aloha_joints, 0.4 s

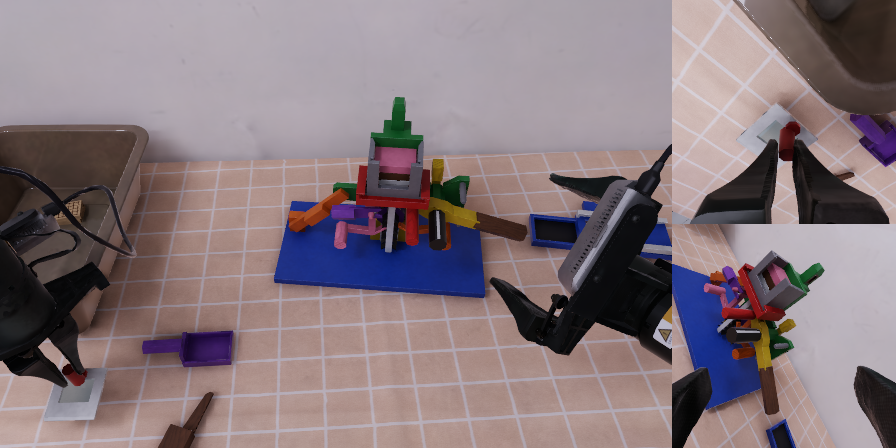R joints 14 86 -22 -21 -47 -40, 352 -155 161, 84 47 -27, 49 -46 75, 100. L joints 4 95 -56 -10 57 -37, 279 287 73, -3 -11 -99, 71 -70 6, 11. Camera 14 18 543, 68 2 -73, -1 -100 -3
[0.073, 1.666, -0.970, -0.168, 0.989, -0.646, 0.11, 0.242, 1.508, -0.385, -0.372, -0.829, -0.699, 0.99]

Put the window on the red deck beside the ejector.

[-0.077, 1.645, -1.010, -0.266, 0.834, -0.569, 0.00, 0.242, 1.508, -0.385, -0.372, -0.829, -0.699, 1.00]
